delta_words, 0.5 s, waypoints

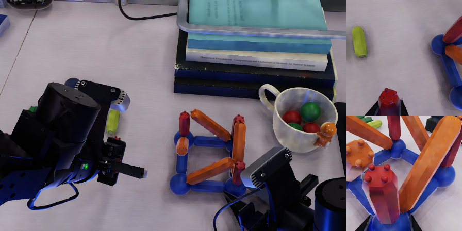R 98 591 341, -61 37 70, 76 0 65, 34. L -90 546 378, 33 73 60, 92 -10 -39, 17. Camera 609, 0 77 64, 100 0 0

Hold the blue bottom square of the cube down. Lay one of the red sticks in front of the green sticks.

R close 34 L left 67 down 9 away 19 tipnear 33 ccw 9 tipleft 11 close 17
